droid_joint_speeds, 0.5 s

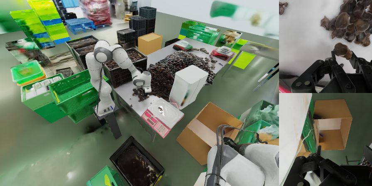R joints 3 -63 9 -160 5 125 7, 345 -440 399, 48 2 -88, 0 100 2, 87. L joints 8 3 -34 -151 2 153 41, 384 315 79, 0 0 -100, 95 32 0, 34. Camera -131 -254 994, 40 54 -74, 80 -60 0

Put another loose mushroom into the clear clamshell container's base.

[0.00, 0.00, 0.00, 0.00, 0.00, 0.00, 0.00, 0.00, 0.00, 0.00, 0.00, 0.00, 0.00, 0.00, 0.00, 0.61]
